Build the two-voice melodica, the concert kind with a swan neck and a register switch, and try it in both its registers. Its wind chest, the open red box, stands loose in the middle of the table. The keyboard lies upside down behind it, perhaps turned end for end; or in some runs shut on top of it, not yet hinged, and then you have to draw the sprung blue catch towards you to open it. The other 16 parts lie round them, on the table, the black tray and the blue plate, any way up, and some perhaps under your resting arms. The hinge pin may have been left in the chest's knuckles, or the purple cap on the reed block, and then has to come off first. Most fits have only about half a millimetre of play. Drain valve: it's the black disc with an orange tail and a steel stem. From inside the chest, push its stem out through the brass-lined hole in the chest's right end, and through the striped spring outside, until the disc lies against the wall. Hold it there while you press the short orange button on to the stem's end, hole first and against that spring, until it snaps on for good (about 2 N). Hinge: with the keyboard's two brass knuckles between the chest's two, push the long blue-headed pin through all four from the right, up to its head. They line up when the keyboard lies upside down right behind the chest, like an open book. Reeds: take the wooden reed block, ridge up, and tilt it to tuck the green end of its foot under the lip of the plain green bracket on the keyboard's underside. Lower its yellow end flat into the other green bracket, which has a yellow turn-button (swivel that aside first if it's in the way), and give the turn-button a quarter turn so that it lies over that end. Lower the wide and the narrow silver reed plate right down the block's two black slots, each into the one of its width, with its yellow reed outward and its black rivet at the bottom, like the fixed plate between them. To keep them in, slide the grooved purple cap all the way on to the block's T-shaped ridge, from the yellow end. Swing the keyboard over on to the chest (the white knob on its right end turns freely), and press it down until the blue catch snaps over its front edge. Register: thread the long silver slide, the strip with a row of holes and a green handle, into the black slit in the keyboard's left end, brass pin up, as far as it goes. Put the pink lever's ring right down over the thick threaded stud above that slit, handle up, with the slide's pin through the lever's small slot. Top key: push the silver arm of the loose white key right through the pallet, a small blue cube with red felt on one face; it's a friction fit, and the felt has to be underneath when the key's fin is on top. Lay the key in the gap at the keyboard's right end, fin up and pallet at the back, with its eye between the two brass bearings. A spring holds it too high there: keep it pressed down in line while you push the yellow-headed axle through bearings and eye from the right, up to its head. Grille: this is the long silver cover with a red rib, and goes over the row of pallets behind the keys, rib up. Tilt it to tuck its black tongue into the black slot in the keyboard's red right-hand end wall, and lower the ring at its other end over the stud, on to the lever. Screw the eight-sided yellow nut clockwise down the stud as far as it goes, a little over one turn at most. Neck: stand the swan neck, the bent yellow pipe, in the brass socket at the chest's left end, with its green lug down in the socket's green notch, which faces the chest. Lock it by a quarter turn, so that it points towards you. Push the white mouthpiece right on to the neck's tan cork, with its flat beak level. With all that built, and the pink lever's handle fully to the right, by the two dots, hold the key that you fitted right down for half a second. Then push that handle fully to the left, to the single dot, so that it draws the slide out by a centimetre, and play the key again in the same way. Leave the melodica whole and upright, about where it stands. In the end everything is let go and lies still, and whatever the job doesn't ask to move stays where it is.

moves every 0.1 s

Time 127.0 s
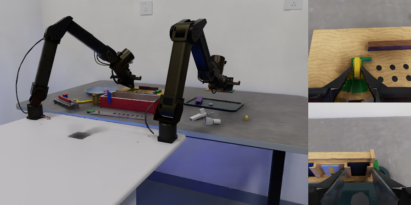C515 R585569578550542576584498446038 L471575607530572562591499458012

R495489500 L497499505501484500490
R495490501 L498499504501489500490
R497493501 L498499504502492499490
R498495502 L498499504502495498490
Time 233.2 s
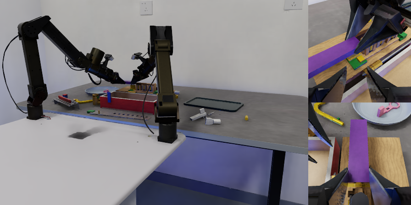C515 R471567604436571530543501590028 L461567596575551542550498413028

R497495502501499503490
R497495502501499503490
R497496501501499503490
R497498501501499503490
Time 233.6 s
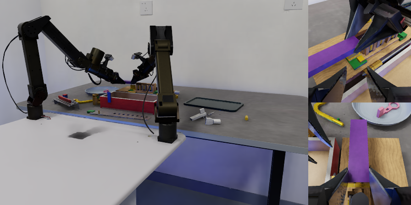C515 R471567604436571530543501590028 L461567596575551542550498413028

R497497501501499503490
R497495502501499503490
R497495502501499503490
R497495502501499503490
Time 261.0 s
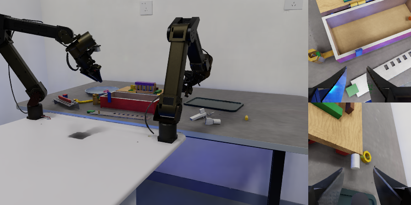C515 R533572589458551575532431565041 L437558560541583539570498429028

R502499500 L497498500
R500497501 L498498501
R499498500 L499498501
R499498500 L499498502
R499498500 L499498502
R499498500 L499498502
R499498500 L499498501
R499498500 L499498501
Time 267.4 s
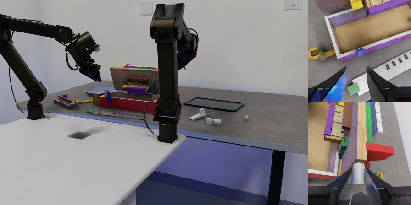C515 R511551563455557569536441572016 L436558561540582540571499430028

R484520467496499502490
R486525470496500501490
R488526475497500500490
R492526482499500499490
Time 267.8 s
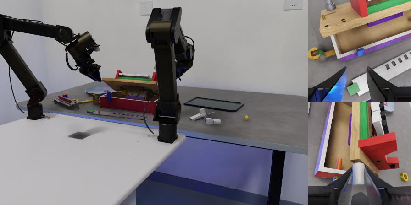C515 R504563549451561562538451578016 L436558561540582540571499430028

R496522489502500498490
R501506500506500496490
R501499503506500497490
R501501503505500498490
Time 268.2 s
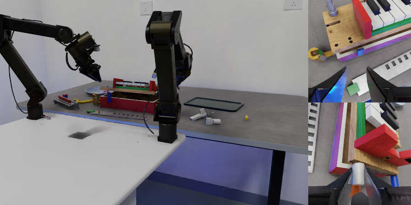C515 R503570546451562561538452579016 L436558561540582540571499430028

R501504502504500498490
R500503502504499499490
R501503502504499499490
R500504502504499499490
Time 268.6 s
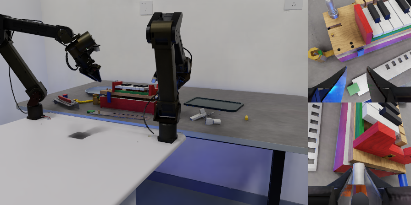C515 R502575545452563561538452579016 L436558561540582540571499430028

R500500502504499499490
R501499503504499499490
R500501502503499499490
R500501502503499499490
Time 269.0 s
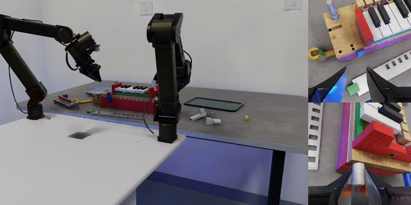C515 R502577545452563561538452579016 L436558561540582540571499430028

R500501502503499499490
R501503502
R501504502
R501505502
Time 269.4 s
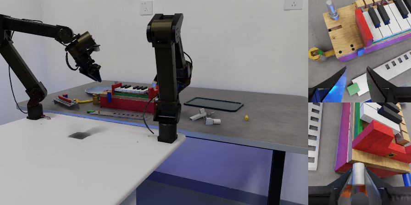C515 R502577545450560563539450578016 L436558561540582540571499430028

R501504502
R501504502
R502504502
R502504502
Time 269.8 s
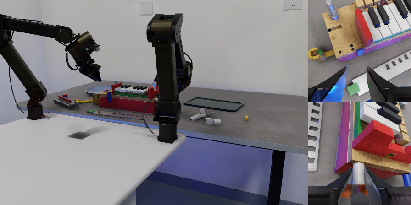C515 R502577545450559563539450578016 L436558561540582540571499430028

R502504501
R502504501
R502504501
R502504502
R502504501
R502504501
R502504502
R502504501
R502504501
R502502502500501497522
R502499502500501497523
R502498501500500498517
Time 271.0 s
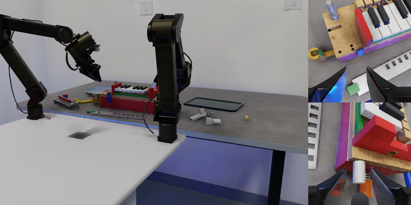C515 R503578545452561563538450578036 L436558561540582540571499430028

R500497500
hold
hold
hold
hold
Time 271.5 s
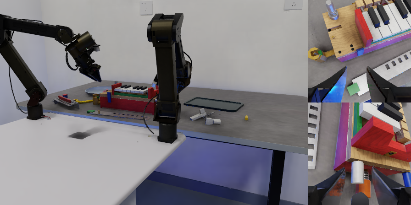C515 R503578545452561563538450578037 L436558561540582540571499430028

R502495496 L497504500500506505514
R504491494 L494508499500512510514
R505488492 L493511497500517512508
R504488491 L493512496500518512500
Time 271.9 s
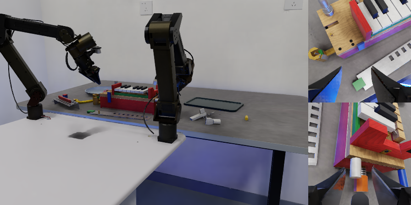C515 R505575543453562563538450578037 L434560560536586535561506421041

R503488491 L493512496499519512500
R503488491 L492513496498519512500
R501486493500500502500 L492513496498520511500
R500484495 L492512496497521510500
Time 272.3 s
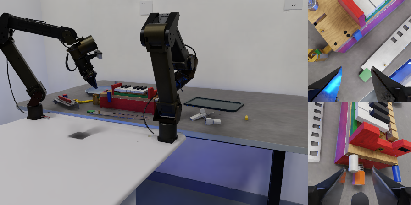C515 R507570541453562563538450577037 L431565560530592526540513409042

R497480498499502504500 L492513495497521509500
R494478501499504505500 L491514494496521508500
R491475504498506506500 L491514494495521507500
R491474506497508506500 L492514495495522507500
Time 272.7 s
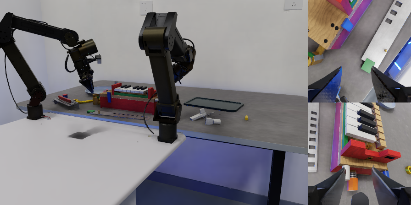C515 R504560542453559565544451576037 L428569559526595516516512402042

R491473506497509506500 L492514494495522505500
R492473506496509506500 L491514494494523504500
R496483504497506504500 L495509494495515502500
R496486503498506504500 L496508494496514501500
